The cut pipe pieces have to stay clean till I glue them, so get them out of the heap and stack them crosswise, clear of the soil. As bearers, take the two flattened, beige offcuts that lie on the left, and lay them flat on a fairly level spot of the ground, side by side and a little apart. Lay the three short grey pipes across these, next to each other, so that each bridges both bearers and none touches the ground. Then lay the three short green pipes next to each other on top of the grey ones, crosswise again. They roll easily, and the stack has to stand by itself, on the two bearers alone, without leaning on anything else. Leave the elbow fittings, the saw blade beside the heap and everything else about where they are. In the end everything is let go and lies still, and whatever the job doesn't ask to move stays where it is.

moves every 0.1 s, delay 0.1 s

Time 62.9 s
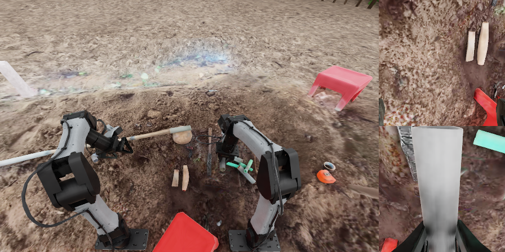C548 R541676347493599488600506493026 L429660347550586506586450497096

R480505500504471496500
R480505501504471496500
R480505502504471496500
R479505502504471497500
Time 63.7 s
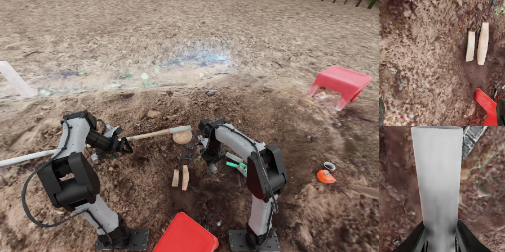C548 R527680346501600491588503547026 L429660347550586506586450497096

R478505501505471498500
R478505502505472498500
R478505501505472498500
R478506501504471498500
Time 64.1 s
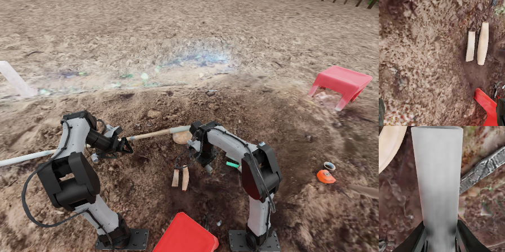C548 R521682345503600495574501567026 L429660347550586506586450497096

R478506501504471498500
R477505501505471499500
R477505501505471499500
R477506500504471499500
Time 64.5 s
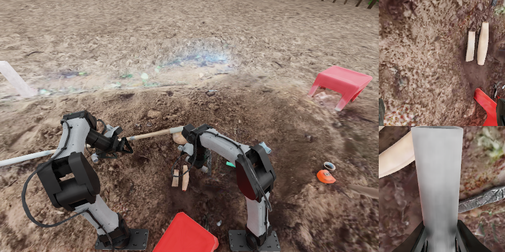C548 R514684345504600499552499585026 L429660347550586506586450497096

R477507500504471499500
R477508500504471500500
R478508499504471500500
R478510499504472500500
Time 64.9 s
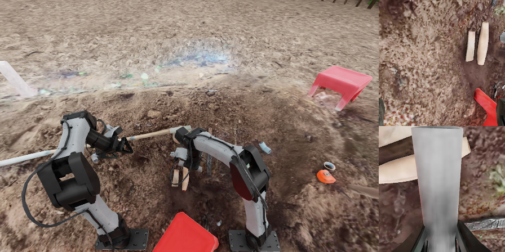C548 R506687345502600502527497596026 L429660347550586506586450497096

R479512498503474499500
R481516496501481498500
R484516496500489497500
R486514498500494498500
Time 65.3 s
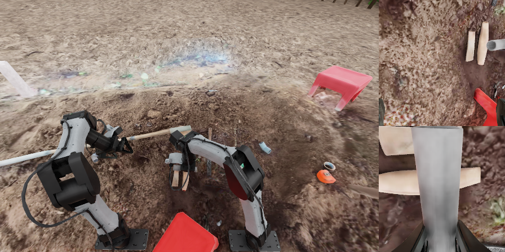C548 R501691344501600503505497600026 L429660347550586506586450497096

R487510499501497498500
R489508500502498499500
R490505500
R493506499501499499500
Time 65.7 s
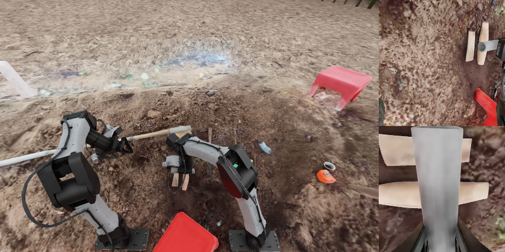C548 R498695344503600502501498600026 L429660347550586506586450497096

R494507499
R494508499
R493508499501500498500
R494505498
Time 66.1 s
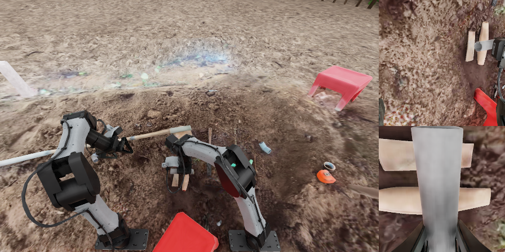C548 R497697344503600502501498600026 L429660347550586506586450497096

R495503498
R497500498
R498500499
R498500499
R498500499
R498500499
R497500499
R498500499
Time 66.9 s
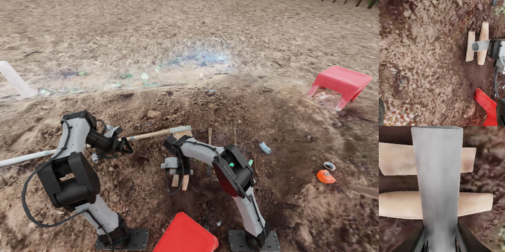C548 R496698344504600502501498600026 L429660347550586506586450497096

R498500499
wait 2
R497501498
R495502497
R494506495499499499500
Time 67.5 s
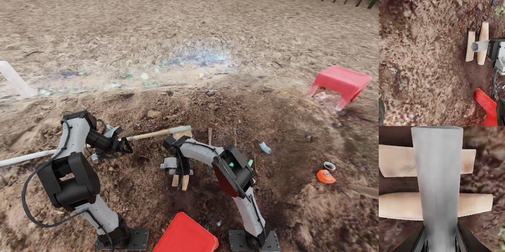C548 R495698343505600502501498600026 L429660347550586506586450497096

R495509495
R497509496499499498500
R499508497
R499508498499500498500
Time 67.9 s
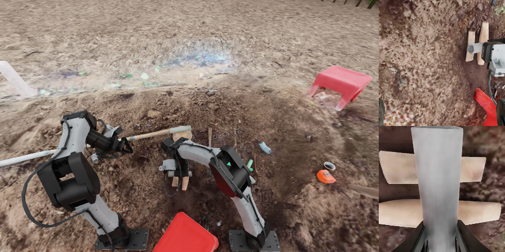C548 R494701342506600501499499600026 L429660347550586506586450497096

R500509498
R501509498498500498500
R501508498
R501508498
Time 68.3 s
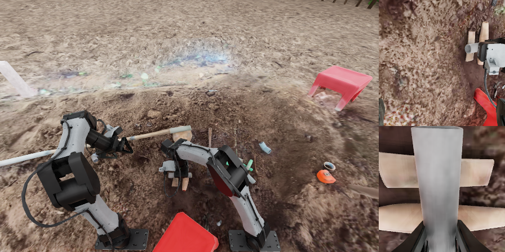C548 R494704341508600499499501600026 L429660347550586506586450497096

R501505498
R501503499
R501503498
R501503498
R501503498
R501503498
R501503498
R502503498
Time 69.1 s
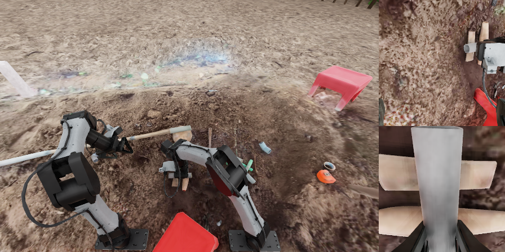C548 R494704342508600500499500600026 L429660347550586506586450497096

R502503497
R502503497
R502503497
R502503497
R502503497
R502503497
R502503497
R503503497
R503502498
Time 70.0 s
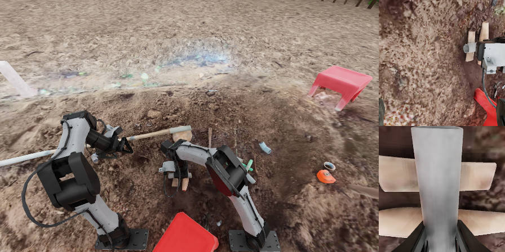C548 R494704342508600500499500600026 L429660347550586506586450497096

R503502498
R502502498
R502501499
R502501499
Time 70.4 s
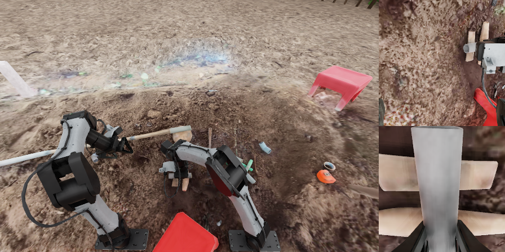C548 R494704341509600500499500600026 L429660347550586506586450497096

R501501499
R501501499
R501501499
R501501499
R501501499499500499514
R501501499499500499507
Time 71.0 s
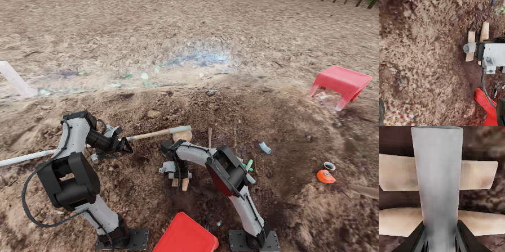C548 R494704341509600500499500600028 L429660347550586506586450497096

hold
hold
hold
hold
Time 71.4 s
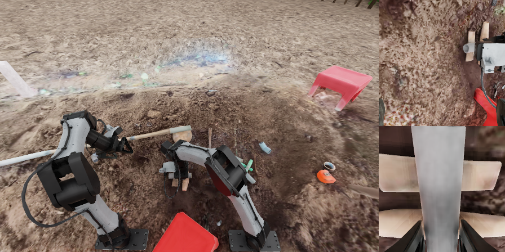C548 R495705341509600499499501600033 L429660347550586506586450497096

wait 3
R499498501
R499498501
R499499501
R499498501
R499498501
R499498501
R499498501
R499499501
R499498501
R499498501
R499498501
R499498501
R499498501
R499499501
R499499501
R499499501
R499499501
R499499501
R499499501
R499499501
R499499501
R499499501
R499499501
R498494502501500501500
R497489503502500502500
R494475506505500505500
R492462507507500508500
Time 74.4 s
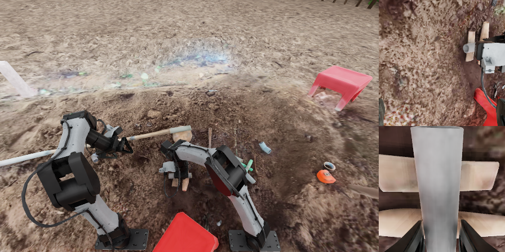C548 R494705341509600500499500600033 L429660347550586506586450497096

R504446511508505509500
R516435514508509508500
R529448517506511506500
R537466521505512505500
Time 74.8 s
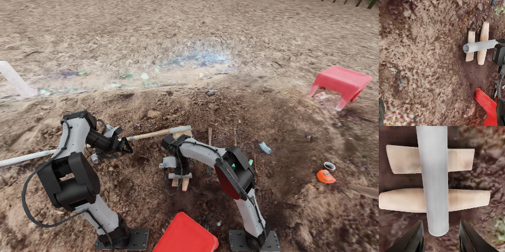C548 R496692343504600505503495600033 L429660347550586506586450497096

R543481519503512504500
R547490512501511502505
R547493511501510502505
R544493512502509502500
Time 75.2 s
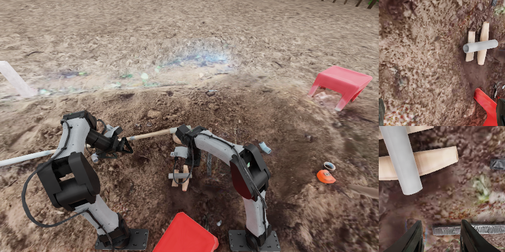C548 R511686351502600507519492598037 L429660347550586506586450497096

R544492511502508502500
R544492511502508502500
R544493511502507503500
R544493511503507503505
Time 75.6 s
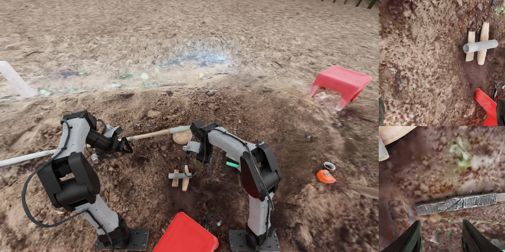C548 R525684356502600509530491595037 L429660347550586506586450497096

R544494510502507503505
R543494510502507502500
R542494510502507502500
R542494510503507502500
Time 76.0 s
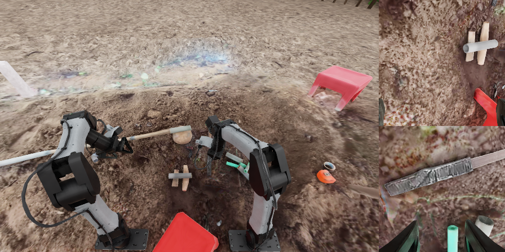C548 R537683361502599510539490591041 L429660347550586506586450497096

R542494510503507503500
R542496510503507503500
R541498509503507503500
R536499508503506502500
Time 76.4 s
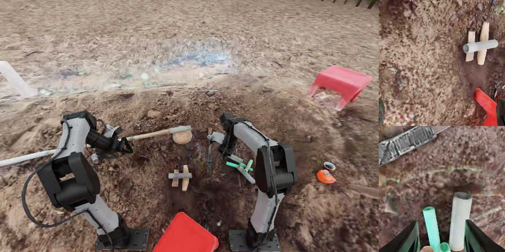C548 R551683366502599512549489586041 L429660347550586506586450497096

R526500505502504502500
R520505503500501502505
R516509503499500502505
R515511503498499502500
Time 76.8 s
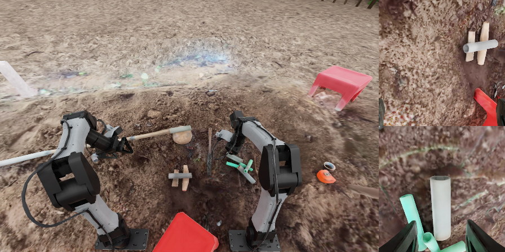C548 R560683369502599513554488583045 L429660347550586506586450497096

R513513503497499501500
R511510504
R509507505
R508506505500499502500
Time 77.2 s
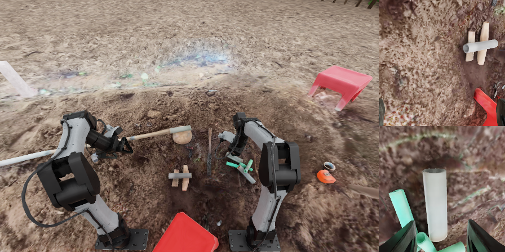C548 R564687369502600510555491583046 L429660347550586506586450497096

R507507505
R506509504500499502500
R505507503
R504505502
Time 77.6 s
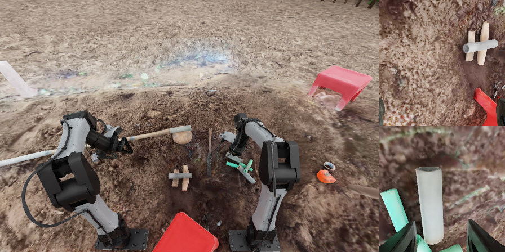C548 R565688370502600509554491583046 L429660347550586506586450497096

R503504501
R502504501
R502504501
R502504501
R502504501
R502503501
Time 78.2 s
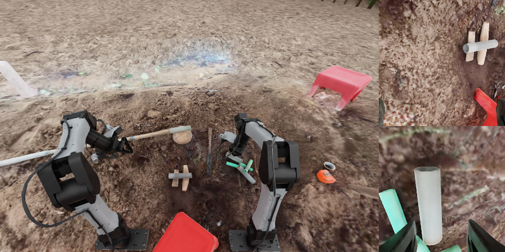C548 R566689370502600510554491584046 L429660347550586506586450497096

R502503500
R502502500
R502503500
R502502500
R502502500
R502502500
R502502500
R502502500
R502502500
R501502500
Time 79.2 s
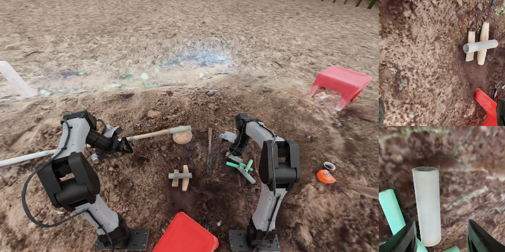C548 R566689370501600509554491584046 L429660347550586506586450497096

hold
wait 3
R500504498498500500500
R500506497
R500513496496500500500
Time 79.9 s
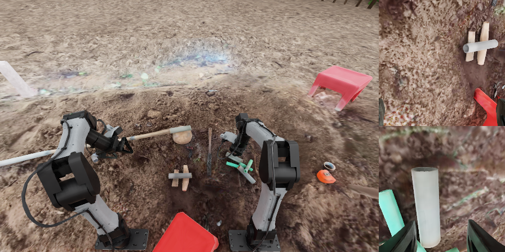C548 R566690370501600509554492584046 L429660347550586506586450497096

R500515495495500500500
R500515495495500500500
R500514495495500500500
R500511496496500500500
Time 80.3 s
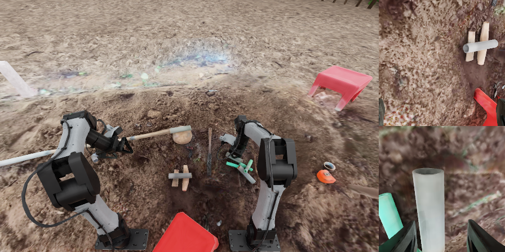C548 R566694369501600504554496584046 L429660347550586506586450497096

R500510496496500500500
R500508496497500500500
R500507497
R500507497497500500500
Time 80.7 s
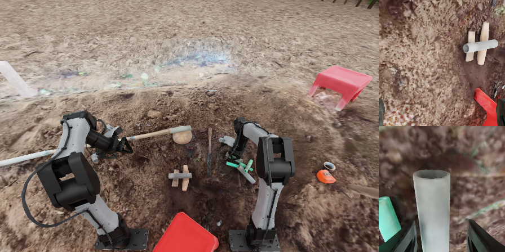C548 R566698368501600501554499584046 L429660347550586506586450497096

R500509496497500500500
R500507496497500500500
R500502497
R500500498
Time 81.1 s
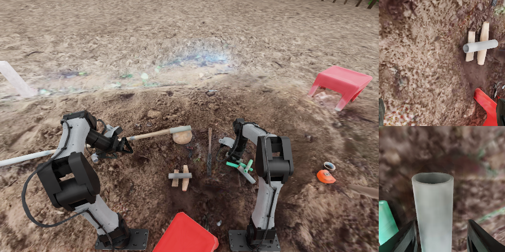C548 R566700368501600498554501584046 L429660347550586506586450497096

R500500498
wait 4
R500500499500500500494
R500500499500500500494
R500500499499500500488
R500500498499500500488
